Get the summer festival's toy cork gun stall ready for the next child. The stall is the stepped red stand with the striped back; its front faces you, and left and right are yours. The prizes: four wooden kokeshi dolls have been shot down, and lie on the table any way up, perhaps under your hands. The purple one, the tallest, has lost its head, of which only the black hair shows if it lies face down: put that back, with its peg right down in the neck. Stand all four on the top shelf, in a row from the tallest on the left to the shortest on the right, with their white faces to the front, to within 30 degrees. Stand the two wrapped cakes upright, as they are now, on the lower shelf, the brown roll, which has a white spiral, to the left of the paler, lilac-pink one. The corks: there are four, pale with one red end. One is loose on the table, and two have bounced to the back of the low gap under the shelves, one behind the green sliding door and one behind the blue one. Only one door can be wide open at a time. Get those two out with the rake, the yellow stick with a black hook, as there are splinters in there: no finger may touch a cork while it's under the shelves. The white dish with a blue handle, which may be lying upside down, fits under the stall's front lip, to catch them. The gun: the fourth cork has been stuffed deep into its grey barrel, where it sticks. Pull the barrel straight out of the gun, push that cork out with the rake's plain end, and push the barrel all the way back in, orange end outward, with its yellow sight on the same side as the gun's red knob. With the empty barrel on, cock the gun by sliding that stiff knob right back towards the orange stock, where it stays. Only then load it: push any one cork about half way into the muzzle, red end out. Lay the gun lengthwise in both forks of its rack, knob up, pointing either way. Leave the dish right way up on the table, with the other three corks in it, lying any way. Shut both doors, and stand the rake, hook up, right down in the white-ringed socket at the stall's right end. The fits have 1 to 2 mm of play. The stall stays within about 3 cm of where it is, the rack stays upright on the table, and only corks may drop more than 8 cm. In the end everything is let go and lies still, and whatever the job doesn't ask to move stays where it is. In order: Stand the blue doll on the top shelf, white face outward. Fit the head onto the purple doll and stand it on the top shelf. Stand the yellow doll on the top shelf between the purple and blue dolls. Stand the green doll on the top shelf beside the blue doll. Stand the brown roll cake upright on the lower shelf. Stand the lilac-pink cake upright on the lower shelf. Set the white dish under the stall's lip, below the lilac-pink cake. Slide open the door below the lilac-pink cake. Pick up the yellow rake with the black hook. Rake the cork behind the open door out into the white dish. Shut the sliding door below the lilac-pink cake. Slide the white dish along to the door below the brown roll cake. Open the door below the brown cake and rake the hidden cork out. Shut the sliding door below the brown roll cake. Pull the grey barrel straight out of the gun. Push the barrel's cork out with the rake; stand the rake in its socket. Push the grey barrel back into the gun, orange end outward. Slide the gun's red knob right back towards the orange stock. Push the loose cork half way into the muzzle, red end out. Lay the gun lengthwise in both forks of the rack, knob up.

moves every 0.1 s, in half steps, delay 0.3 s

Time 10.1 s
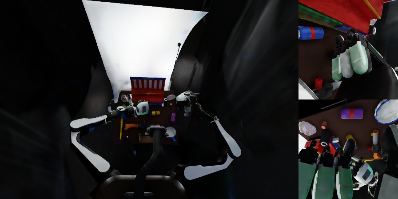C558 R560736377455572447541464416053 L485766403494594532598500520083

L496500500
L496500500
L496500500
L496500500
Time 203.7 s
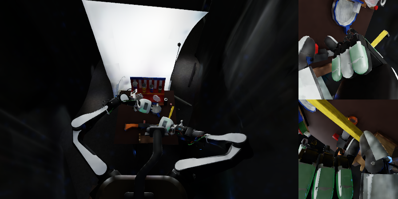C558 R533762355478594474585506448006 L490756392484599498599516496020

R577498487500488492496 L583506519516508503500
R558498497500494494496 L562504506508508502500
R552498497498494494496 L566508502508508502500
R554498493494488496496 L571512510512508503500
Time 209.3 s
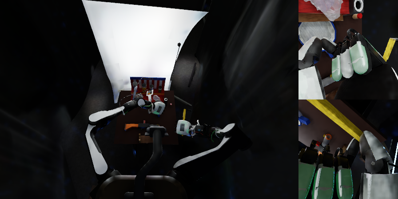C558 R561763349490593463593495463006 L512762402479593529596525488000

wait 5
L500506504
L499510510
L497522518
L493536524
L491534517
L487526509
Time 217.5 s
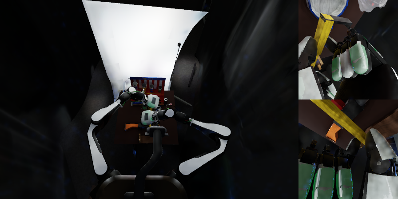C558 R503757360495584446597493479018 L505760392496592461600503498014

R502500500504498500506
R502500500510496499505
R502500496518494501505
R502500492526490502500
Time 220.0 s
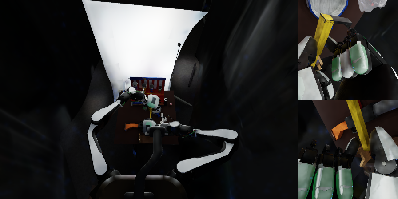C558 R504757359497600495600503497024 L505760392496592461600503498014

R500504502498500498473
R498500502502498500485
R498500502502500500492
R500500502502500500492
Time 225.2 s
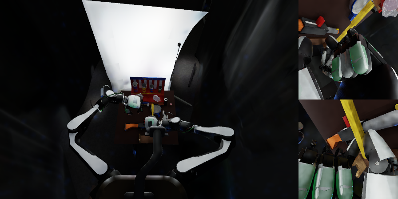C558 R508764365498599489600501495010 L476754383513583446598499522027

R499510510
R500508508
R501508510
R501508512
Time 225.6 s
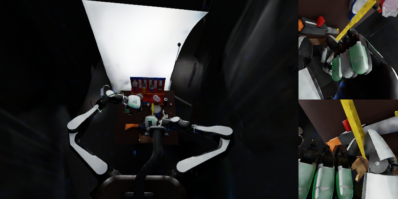C558 R508766367499599489600501495010 L476754383513583446598499521027

R501506510
R499504512
R499502514
R501502512
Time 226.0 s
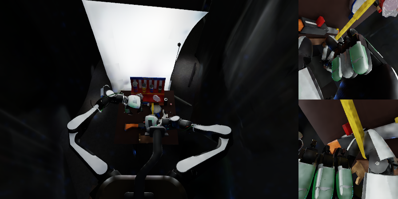C558 R508767369499599489600501495010 L476754383513583446598499521027

R501502512
R501500512
R499500510
R500500506
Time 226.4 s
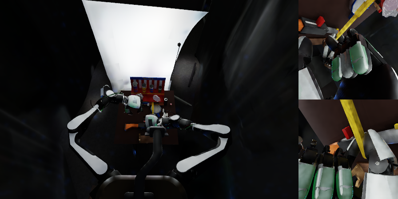C558 R508768371499599489600500495010 L476754383513583446598499521027

hold
hold
hold
R496502508502500500493
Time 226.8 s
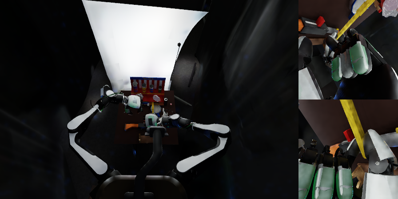C558 R508768373499599489600501495010 L476754383513583446598499521027

R495502518
R488504541502498500493
R484506559504496502493
R480506571506496502493
R478506569
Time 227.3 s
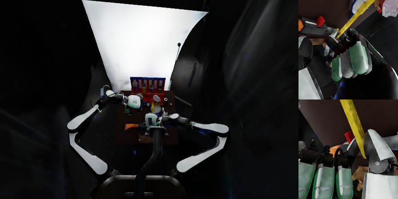C558 R508768375499599489600501495010 L476754383513583446598499521027

R484504565
R488504561
R494502558502498500493
R495502558
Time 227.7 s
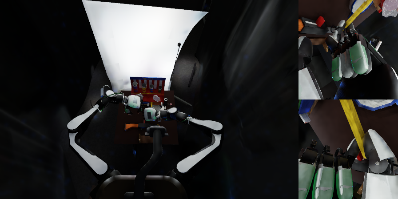C558 R506769387499600491600501496010 L476754383513583446598499521027

R507502546
R518500533
R533500516502502500493
R547500507502506500493
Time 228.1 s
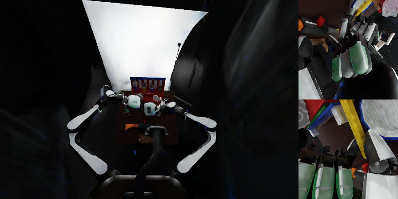C558 R506770398499600492600501497010 L476754383513583446598499521027

R552500499
R560500498500506498493
R539500478500506500493
R517498457
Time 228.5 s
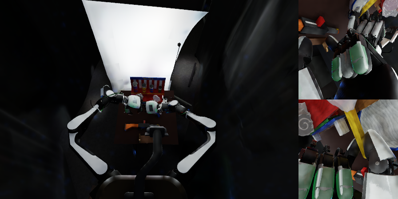C558 R510770401498600493600502497010 L476754383513583446598499521027

R500498438498502500493
R492496436498502500493
R484494435496502500493
R478494435
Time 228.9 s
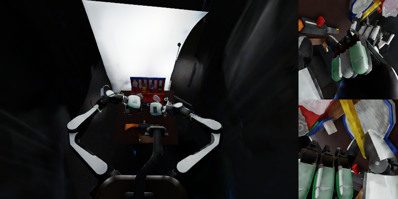C558 R517770397498600494600501493010 L476754383513583446598499521027

R474492435496502498493
R472490436494502498493
R472490442
R479492445496500500493
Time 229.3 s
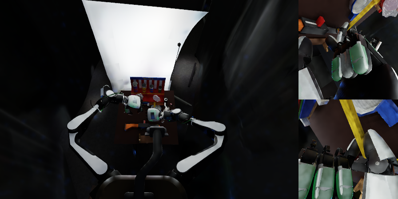C558 R511769384498600491600502493010 L476754383513583446598499521027

R488494465
R498496474
R502496472
R505498480
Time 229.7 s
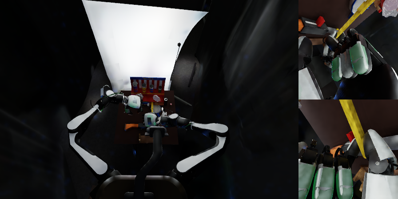C558 R506768373498599488600501494010 L476754383513583446598499521027

R503498478
R501496480
R503496478
R503496482
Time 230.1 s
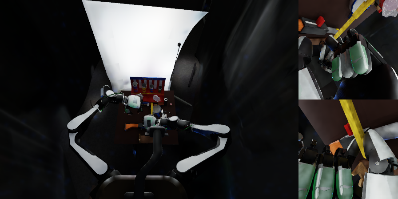C558 R506767369498599488600501493010 L476754383513583446598499521027

R503496484
R503494486
R503494486
R501494486
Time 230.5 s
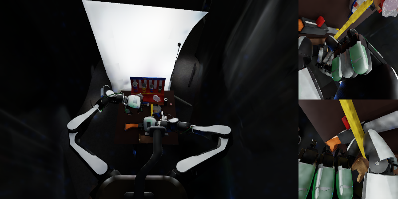C558 R506767365498599488600501493010 L476754383513583446598499521027

R502496492
hold
hold
hold
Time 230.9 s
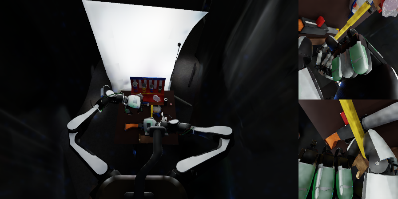C558 R506766363498599488600501493010 L476754383513583446598499521027

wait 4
R512494493 L502502504504500500500
R521488487 L504502506510502501500
R543478479 L509506510516504501496
R561472474 L513506513522506501500
R563472476 L513506513520504501500
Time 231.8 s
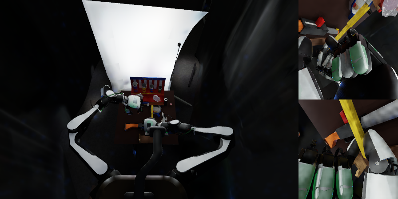C558 R507765362498599488600501493010 L476754383512584447598499521027

R571478484 L513506511520504501500
R577482489 L513508513524506503500
R584486491 L513508513524506503500
R586496501 L513508513522506501494
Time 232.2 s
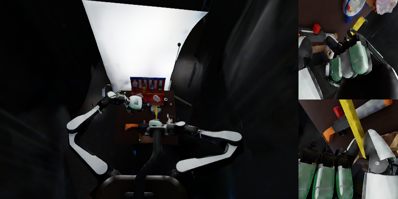C558 R515761357498599488600502494010 L479755386510591460599496517027

R587506509 L513508513522506501494
R585512515 L513508513522504501500
R580522523 L513510513524506503494
R574528528 L513510515526506502495
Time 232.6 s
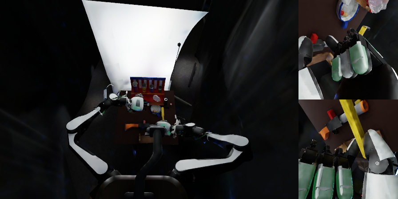C558 R528759354497599488600502495010 L481757389508597476599495511025

R560530526 L513510511522504501500
R541526520 L515510513524506501495
R529522516 L517512519532508502495
R513514509 L519514521534508502493
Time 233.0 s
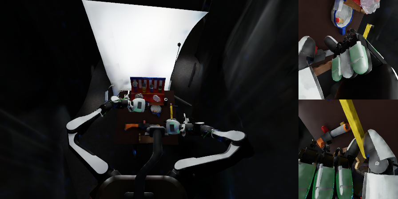C558 R544762359499599489600500492010 L484758393506600494600494505019

R504508504 L521518517532508502495
L521518515530508502500
L523516511526508502500
L518514507518506501500
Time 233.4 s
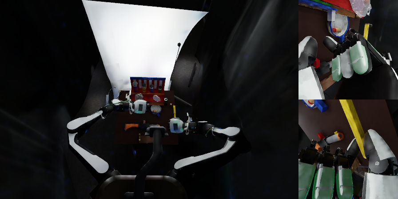C558 R549765362499599488600500492010 L485759397505599516600495499013

L516512505514504501500
L514510507514504501500
L512510507516504501500
L512510505514504501500
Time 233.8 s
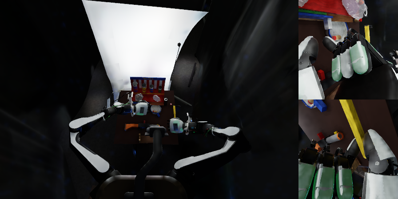C558 R549766362499599488600501492010 L488761401505593536600497493011

L510512505510504501491
L510508507510504501491
L508506504
L506506500
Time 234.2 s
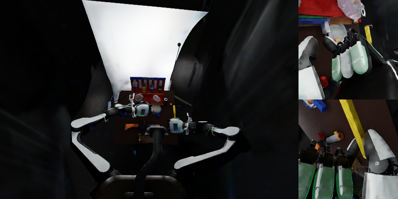C558 R549766362498599488600501492010 L490762403506588547599499489008

L504504500
hold
hold
hold
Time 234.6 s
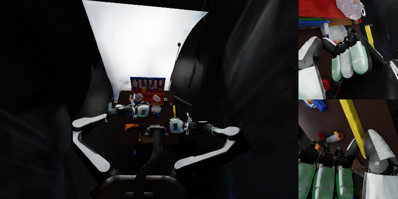C558 R549766362498599488600501492010 L491763403506587550599500488000

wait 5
L500510508
L501522514
L513532519
L529538520
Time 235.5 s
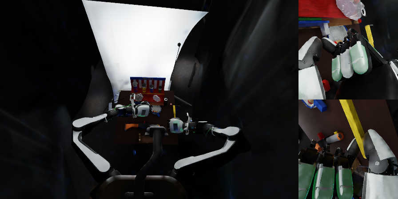C558 R549766362498599488600501492010 L492763404506587550599500488000

L559524510
L580512497
L566502492
L570500492
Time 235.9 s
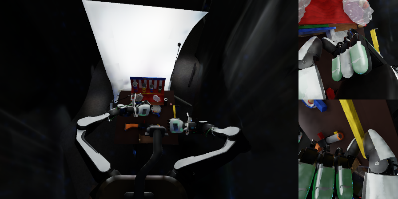C558 R549766362498599488600501492010 L493769408505586550599501489000

L572500496
L560496498
L558494497
L552496497
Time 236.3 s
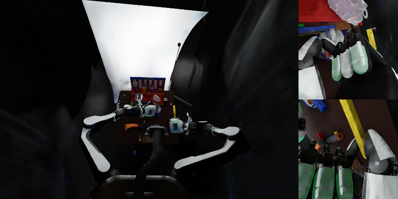C558 R549766362498599488600501492010 L505770407505587549599501488000

L548496499
L542496497
L530496498
L524496499
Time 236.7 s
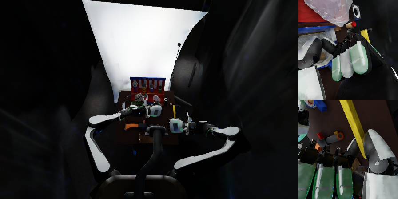C558 R549766362498599488600501492010 L514770407506587549599500488000

L522496501
L522496501
L522496499
L520496499
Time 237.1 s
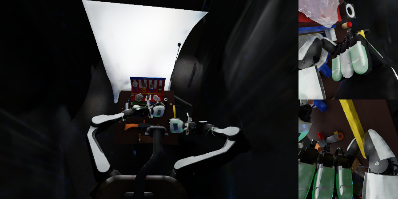C558 R549766362498599488600501492010 L519770407506587550599500488000

L518496501
L512496501
L508496500
L506496500
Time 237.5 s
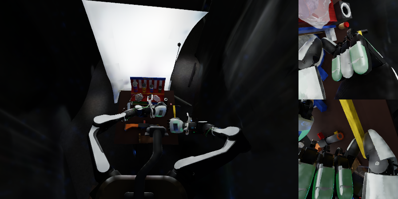C558 R549766362498599488600501492010 L522770407506587550599501488000

L506496500
L506496500
L506496500
L506496500
L506496500
L506498500
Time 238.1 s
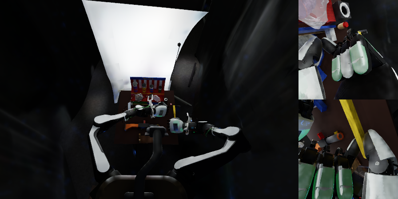C558 R549766362498599488600501492010 L523770407506587549599500488000

L506496500
R510500499 L492492496
R520500499 L480488495
R546500499 L478472475498494500514
R568500500 L480458459494486500507
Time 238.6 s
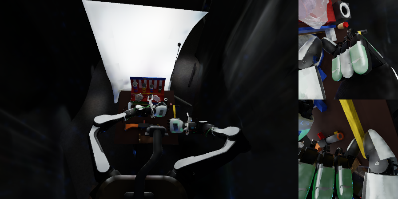C558 R549766362498599488600501493010 L523770406506587549599500488000

R580502499 L489470453492478500512
R576502499 L495488456492474500511
R552502499 L496502468492478502509
R532502498 L498508466490478501516
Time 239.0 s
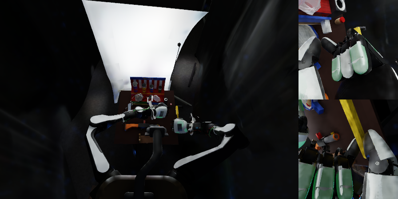C558 R557766362497599488600502493010 L522765401503588547600500494002

R520502497 L500508466490476501515
R516502497 L500506470492478500512
R510502499 L506506470494484498517
L506506474494486498515
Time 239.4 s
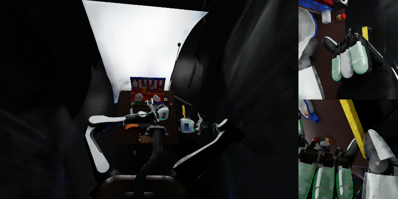C558 R567766362499599489600501492010 L521765395495591541599500512011

L503504478496488500511
L501504480496488498507
L503506482496490498506
L503506484498490500508
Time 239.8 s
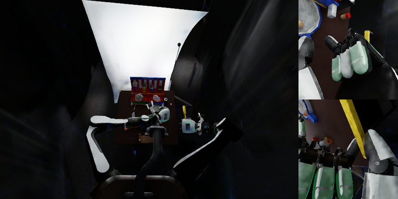C558 R569766362499599488600500492010 L521766390490593536597500524024

L501506482496490498507
L501504486496494498506
L502502494498500500505
hold
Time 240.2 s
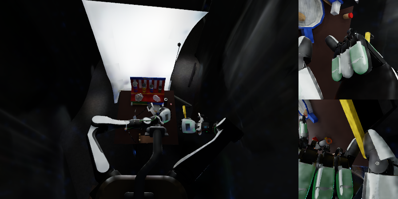C558 R569766362499599488600501492010 L522766387489594533595500532028

hold
hold
hold
hold
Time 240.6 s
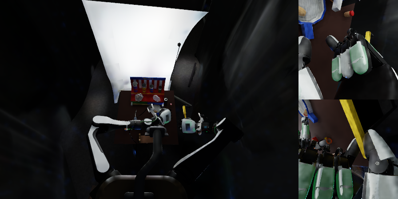C558 R569766362499599488600501492010 L522767386489594531594500534030

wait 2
L498506502
L498512504
L497524510500498500500
L495532514
L499528512
L500524508
